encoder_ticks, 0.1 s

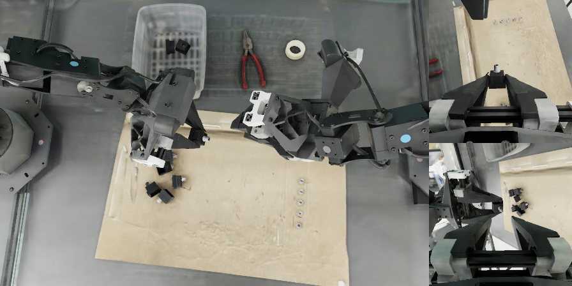R joints 10 -11 29 -41 32 143, -7 -37 232, 22 73 -65, -16 -63 -76, 27. L joints 6 -7 33 -31 28 42, -9 46 174, -18 -64 -75, -97 24 3, 23. Camera -168 -18 788, 24 5 -97, 4 -100 -4
2159,1920,2382,1584,2412,3676,27,2114,1971,2421,1699,2364,2525,23

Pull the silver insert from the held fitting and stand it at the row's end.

2143,1940,2380,1585,2369,3672,28,2145,1993,2393,1515,2318,2731,0
